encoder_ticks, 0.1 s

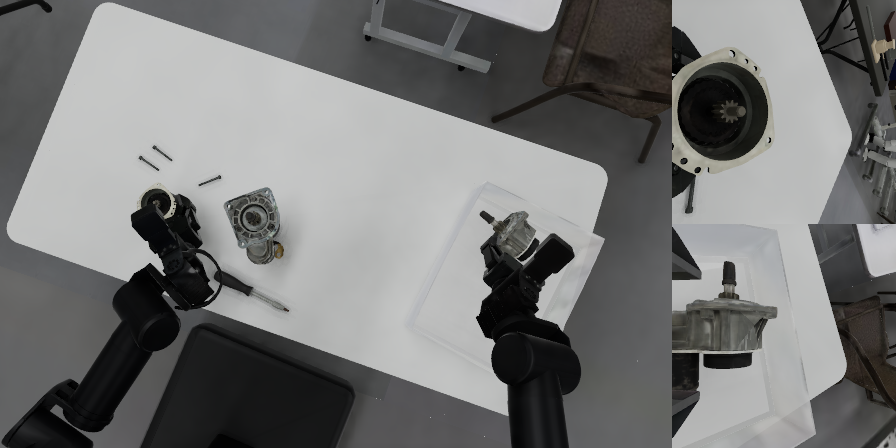R joints -62 -53 82 -71 -113 24 -36, 593 -399 111, 54 -15 -83, -31 -95 -3, 88. L joints 6 3 -12 -104 37 21 72, 436 276 77, 49 62 -61, 78 -63 0, 63. Camera 430 -98 1156, 9 4 -99, 36 -93 0
1341,1443,2986,1236,767,2325,1639,88,2121,2085,1912,866,2471,2286,2871,63

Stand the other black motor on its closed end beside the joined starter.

1341,1443,2986,1236,767,2325,1639,88,2121,2085,1911,872,2468,2279,2868,22
